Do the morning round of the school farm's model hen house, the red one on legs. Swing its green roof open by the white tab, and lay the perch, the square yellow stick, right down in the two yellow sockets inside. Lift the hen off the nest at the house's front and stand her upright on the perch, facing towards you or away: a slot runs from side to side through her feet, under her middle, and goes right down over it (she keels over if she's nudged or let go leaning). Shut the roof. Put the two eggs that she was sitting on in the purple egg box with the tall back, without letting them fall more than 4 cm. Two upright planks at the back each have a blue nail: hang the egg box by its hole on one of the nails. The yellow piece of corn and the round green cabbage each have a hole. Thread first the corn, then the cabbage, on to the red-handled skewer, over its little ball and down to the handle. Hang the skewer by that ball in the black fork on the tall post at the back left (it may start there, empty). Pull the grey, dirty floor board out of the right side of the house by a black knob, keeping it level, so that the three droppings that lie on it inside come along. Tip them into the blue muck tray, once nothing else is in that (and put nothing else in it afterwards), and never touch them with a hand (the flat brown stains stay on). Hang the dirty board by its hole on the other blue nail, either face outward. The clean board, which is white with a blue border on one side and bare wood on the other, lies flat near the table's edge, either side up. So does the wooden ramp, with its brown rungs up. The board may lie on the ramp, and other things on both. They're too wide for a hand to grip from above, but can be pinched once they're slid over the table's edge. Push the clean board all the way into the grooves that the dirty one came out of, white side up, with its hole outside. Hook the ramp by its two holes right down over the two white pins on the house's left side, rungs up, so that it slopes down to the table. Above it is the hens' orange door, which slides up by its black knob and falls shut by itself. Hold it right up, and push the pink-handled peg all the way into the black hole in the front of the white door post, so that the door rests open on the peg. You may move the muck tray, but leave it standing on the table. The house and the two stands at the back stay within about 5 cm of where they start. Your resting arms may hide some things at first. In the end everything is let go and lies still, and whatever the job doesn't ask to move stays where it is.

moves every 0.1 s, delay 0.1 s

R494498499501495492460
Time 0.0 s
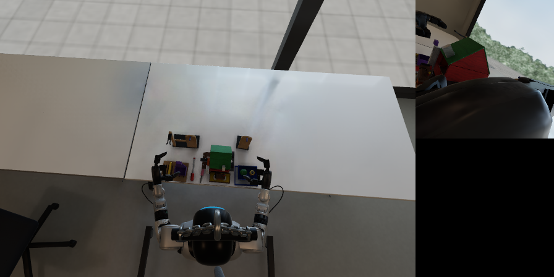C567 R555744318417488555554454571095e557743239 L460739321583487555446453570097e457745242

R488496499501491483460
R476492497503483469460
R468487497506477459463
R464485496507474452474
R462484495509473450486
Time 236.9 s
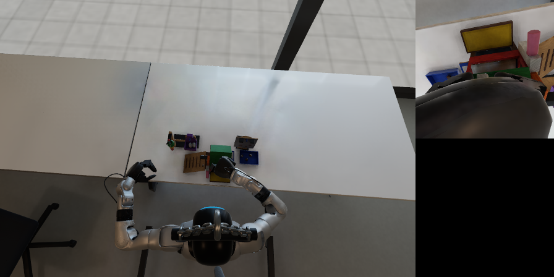C567 R522743317508597522403502524029e572720268 L443734307586551502498499600012e427715240

R501501500500500500505
R500500500500500500505
R501500500500500500505
R501500500500500500505
hold
R499491498
R499481495
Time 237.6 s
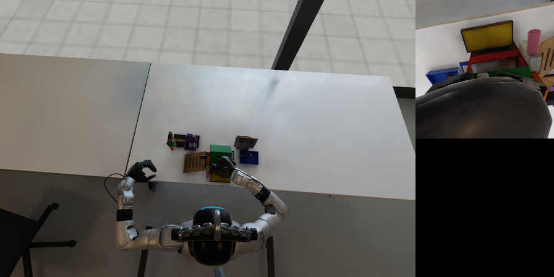C567 R522743317508597523403502524030e573720268 L443734307586551502498499600012e427715240

R499475492498502502500
R500473490497503505500
R508478489491511514500
R515481489487518521500
R529487488481527529500
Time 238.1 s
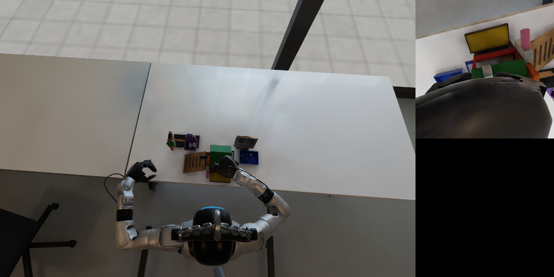C567 R524734314501599516405496532030e575718265 L443734307586551502498499600012e427715240

R539487489478533533500
R551491490477536535500
R555492491478538535500
R561496492478538534500
R566497493478539534500
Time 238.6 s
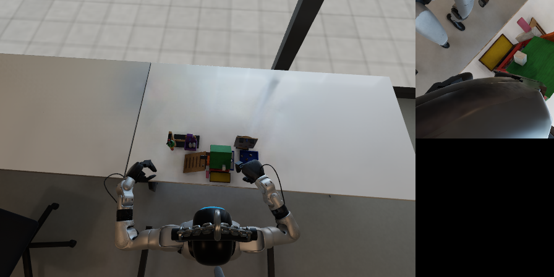C567 R546735307455589493444478580030e582719246 L443734307586551502498499600012e427715240

R564498492479537532500e502498468
R561499490480534530500e501497475
R550498490483528525500
R541498490486524522500
R529499491489517516500
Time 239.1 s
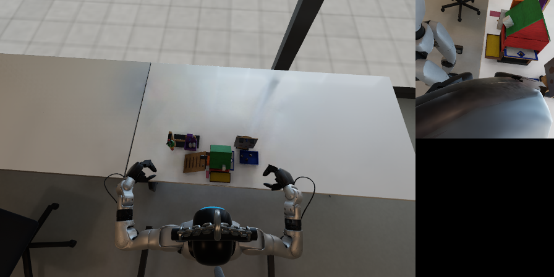C567 R570736301422562503496491600030e582719234 L443734307586551502498499600012e427715240

R521500493491512512500
R511501496495506507500
R505501497497503503500
R502501498
R501502498
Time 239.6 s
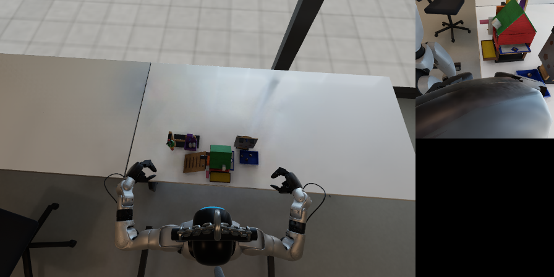C567 R578736298414549511514502599030e582719232 L443734307586551502498499600012e427715240

R500501498
R501501498
hold
hold
hold
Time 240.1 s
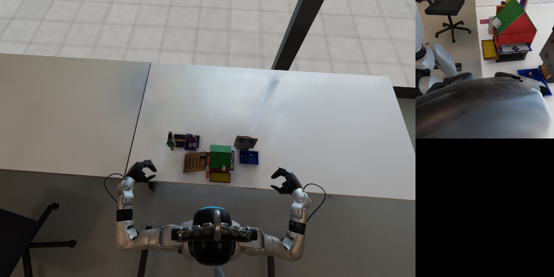C567 R578736298413549511514503599030e582719232 L443734307586551502498499600012e427715240

hold
hold
hold
hold
hold
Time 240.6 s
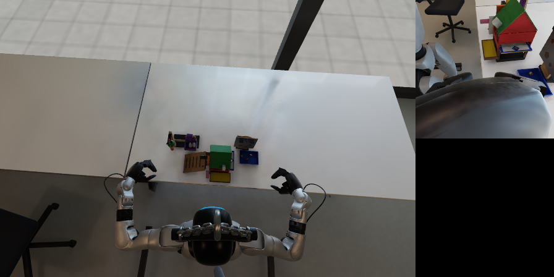C567 R578736298413549511515503599030e582719232 L443734307586551502498499600012e427715240

hold
hold
hold
hold
hold
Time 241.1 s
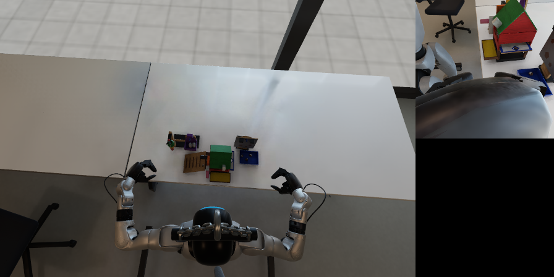C567 R578736298413549511515503599030e582719232 L443734307586551502498499600012e427715240

done
